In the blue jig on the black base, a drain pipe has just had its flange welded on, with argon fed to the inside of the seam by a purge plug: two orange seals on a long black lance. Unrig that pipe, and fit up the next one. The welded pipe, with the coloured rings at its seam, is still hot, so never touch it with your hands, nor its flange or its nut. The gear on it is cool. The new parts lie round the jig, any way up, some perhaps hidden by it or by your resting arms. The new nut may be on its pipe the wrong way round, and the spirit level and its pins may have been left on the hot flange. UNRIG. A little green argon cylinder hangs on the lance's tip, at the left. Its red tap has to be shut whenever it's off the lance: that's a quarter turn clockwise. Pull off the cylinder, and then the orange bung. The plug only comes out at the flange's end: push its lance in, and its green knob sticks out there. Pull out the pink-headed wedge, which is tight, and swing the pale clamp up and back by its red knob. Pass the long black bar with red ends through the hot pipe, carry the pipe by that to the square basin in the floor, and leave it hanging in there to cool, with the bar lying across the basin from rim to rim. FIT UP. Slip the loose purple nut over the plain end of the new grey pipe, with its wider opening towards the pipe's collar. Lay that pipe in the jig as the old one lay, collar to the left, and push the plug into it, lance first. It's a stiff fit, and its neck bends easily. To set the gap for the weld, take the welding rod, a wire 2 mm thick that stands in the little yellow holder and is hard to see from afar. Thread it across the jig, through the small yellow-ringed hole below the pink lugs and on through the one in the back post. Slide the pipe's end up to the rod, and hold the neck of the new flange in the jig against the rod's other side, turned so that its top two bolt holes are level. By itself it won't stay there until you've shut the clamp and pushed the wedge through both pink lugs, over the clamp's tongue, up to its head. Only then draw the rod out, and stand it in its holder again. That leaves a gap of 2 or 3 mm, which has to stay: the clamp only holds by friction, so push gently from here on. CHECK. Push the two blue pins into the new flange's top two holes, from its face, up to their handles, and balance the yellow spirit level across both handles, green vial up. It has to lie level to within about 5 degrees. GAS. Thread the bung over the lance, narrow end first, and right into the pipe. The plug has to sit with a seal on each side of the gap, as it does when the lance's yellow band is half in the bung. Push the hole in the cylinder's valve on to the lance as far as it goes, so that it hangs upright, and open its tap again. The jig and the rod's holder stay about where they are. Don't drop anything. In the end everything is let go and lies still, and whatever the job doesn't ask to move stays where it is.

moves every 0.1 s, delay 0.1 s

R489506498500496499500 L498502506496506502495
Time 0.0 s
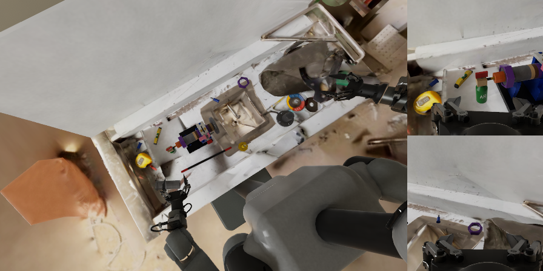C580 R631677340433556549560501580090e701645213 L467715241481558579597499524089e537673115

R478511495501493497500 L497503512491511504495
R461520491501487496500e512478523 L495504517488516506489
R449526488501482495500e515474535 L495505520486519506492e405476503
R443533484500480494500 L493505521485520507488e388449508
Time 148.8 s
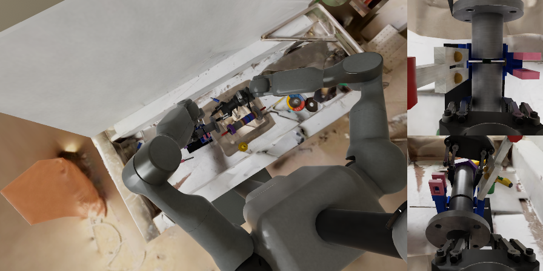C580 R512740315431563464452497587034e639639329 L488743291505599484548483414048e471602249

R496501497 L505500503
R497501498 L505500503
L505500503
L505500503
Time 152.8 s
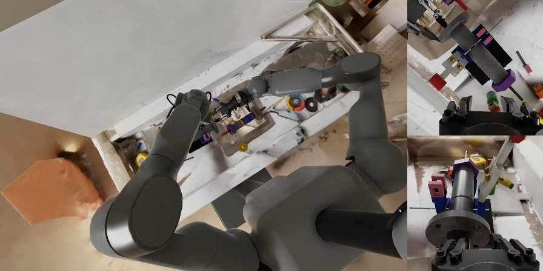C580 R511740314431563464451497587034e638639329 L482700297484599503472498404050e475572229

L510487515505525505500
L515496517504526505500
L517501521504526505500e498505505
L519504522504525505500e494510507
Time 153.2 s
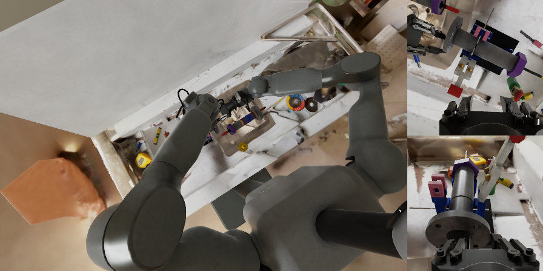C580 R511740314431563464451497587034e638639329 L486696304481597517438501421049e476569227

L520506521504525504500
L516507518503522503500
L512509515502517503500
L505516512501509502500e492517511
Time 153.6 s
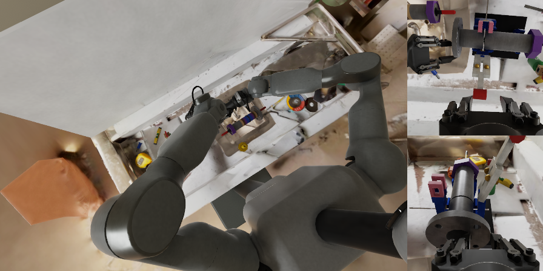C580 R511740314431563464451497587034e638639329 L492698312482594528417501444049e475572229

L499523510500504501500e488524513
L498519507
L499512505
L499504504500500500460
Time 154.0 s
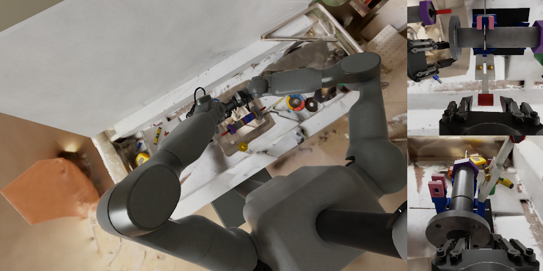C580 R511740314431563464451497587034e638639329 L492706316483594530412500452049e472578234

L499501501500500500460e496505500
L499499501500499500463e496504498
L499500500500499500475
L499500500500500500475
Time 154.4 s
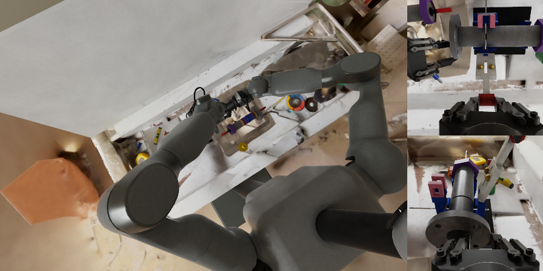C580 R511740314431563464451497587034e638639329 L492707317484594530412500452026e471580234

L499500500500500500475
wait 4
L505497491
L510495482
L515496473
L517498470
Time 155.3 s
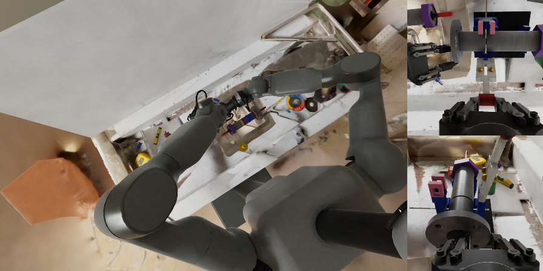C580 R511740314431563464451497587034e638639329 L495705313484594531412500452026e471579232

L518503468e494500491
L518507467e493504494
L518513468
L518517469
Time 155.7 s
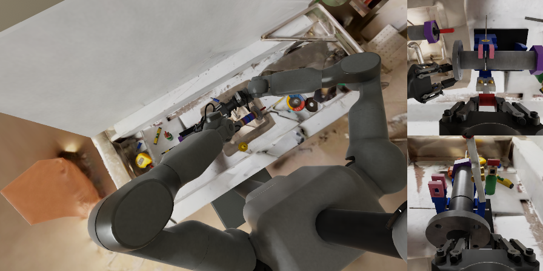C580 R511740314431563464451497587034e638639329 L500706303483594531412500452026e469578229

L516522470
L515525473
L512527479
L509527484
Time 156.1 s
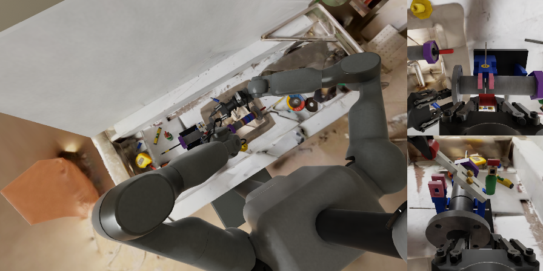C580 R511740314431563464451497587034e638639329 L507715290484594530412500452026e468582232

L507529488e496526517
L505530490e494530516
L503524494
L501518497
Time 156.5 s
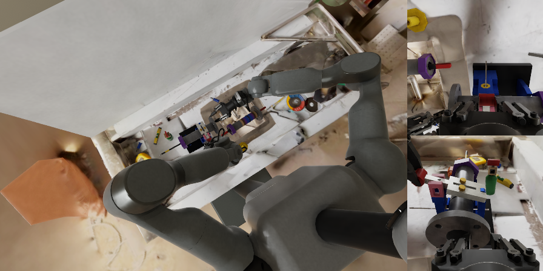C580 R511740314431563464451497587034e638639329 L510726285484594530412500452026e467591239

L500513499
L500509500e495515502
L500504500500500501517e494511499
L500501500500500500517
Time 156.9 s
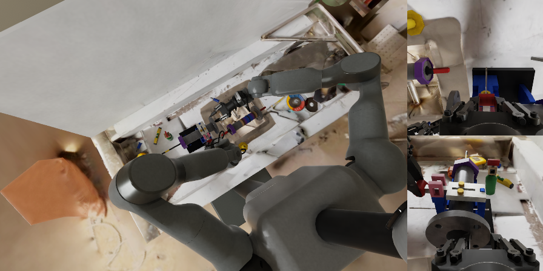C580 R511740314431563464451497587034e638639329 L510731284484594530412500452026e466596241

L500501500500500500515
L500500501500500500505
hold
hold
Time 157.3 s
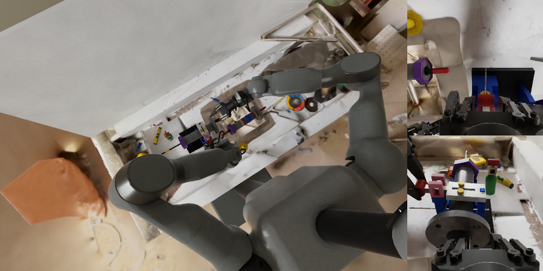C580 R511740314431563464451497587034e638639329 L510731284483594530412500452042e465597240

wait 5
L503487497
L505475493
L503472491500498499500
L500475489500495498500
L491485488499489495500
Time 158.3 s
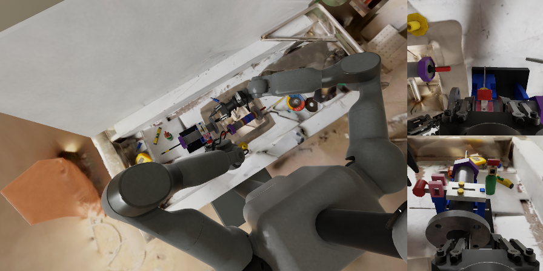C580 R511740314431563464451497587034e638639329 L511723281483594529414500450042e464593235

L483493487498483492500e475506463
L475503487497478490500e472514459
L473508488496476489500
L471516487496476489500
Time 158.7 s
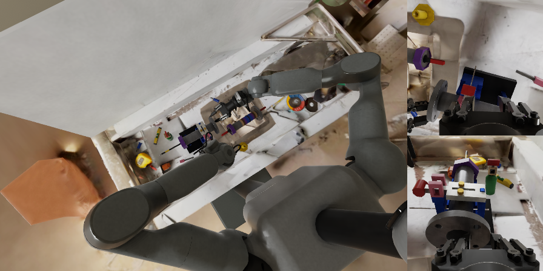C580 R511740314431563464451497587034e638639329 L503721276488597521430507429042e455595221

L471521487496476489500
L471526484495475489500
L470527485496475490500
L470529485496475490500
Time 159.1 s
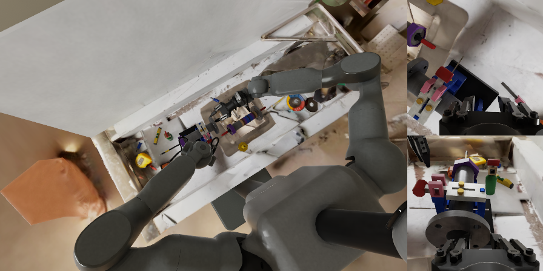C580 R511740314431563464451497587034e638639329 L492729270499599513461511409042e448603206

L470530485496475489500
L469530485496475489500
L468530485495475490500
L469530485495475490500
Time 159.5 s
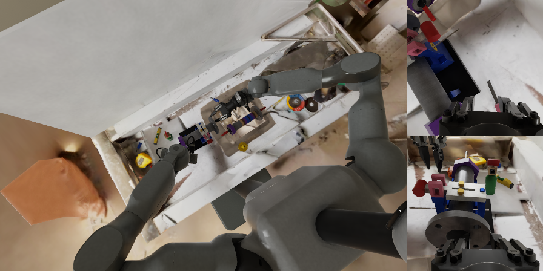C580 R511740314431563464451497587034e638639329 L481741264511599508497509400042e444613195

L469529486496475490500
L472525488497479492500
L476521491497483493500
L487511496498490496500
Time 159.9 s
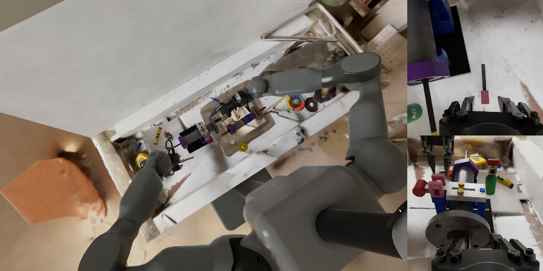C580 R511740314431563464451497587034e638639329 L471752259523597508530501404042e443620188

L493504498500497500500
hold
hold
hold
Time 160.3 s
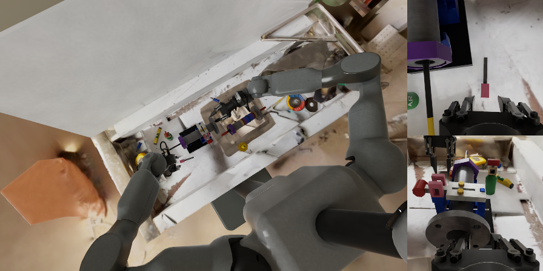C580 R511740314431563464451497587034e638639329 L468754258524597509535500406042e443622187

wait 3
L501511502
L503521504499502501500
L506527502
L506526502
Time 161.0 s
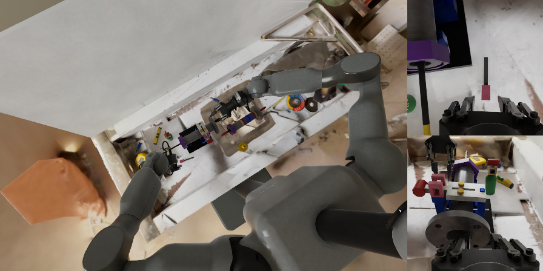C580 R511740314431563464451497587034e638639329 L469759259523597508533500406042e443624191

L504519500
L502512500
L500505502501500499460
L500502501500500499460
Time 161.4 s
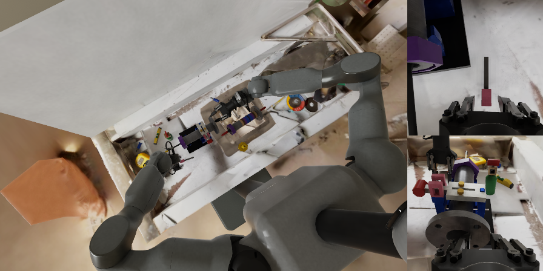C580 R511740314431563464451497587034e638639329 L471765259523597508533500406036e443627196

L499501500500500500470
L500501500500500500486
L500500500500500500485
L501500500500500500485
L501489500
L500478500
